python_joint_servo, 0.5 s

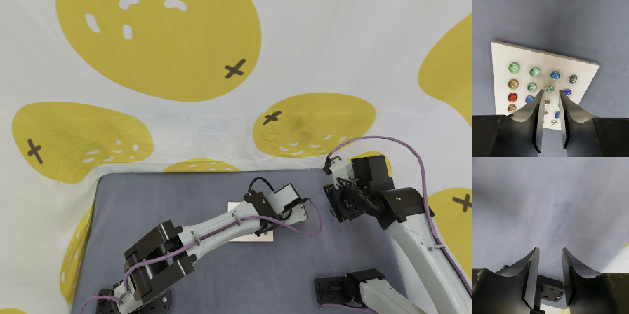R joints 7 67 53 -56 -5 -16, 214 -278 130, 32 13 -94, 40 -92 1, 30. L joints -62 121 89 -43 5 17, 196 -65 31, 4 -26 -97, -98 -19 1, 18. Camera 66 26 851, 41 -3 -91, -5 -100 1
right.servo_j([0.121, 1.168, 0.917, -0.982, -0.092, -0.272])
right.gripper.move(0.030)
left.servo_j([-1.082, 2.114, 1.549, -0.754, 0.081, 0.290])
left.gripper.move(0.018)

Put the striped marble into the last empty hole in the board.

left.servo_j([-0.924, 1.729, 1.284, -0.814, 0.052, 0.163])
left.gripper.move(0.030)
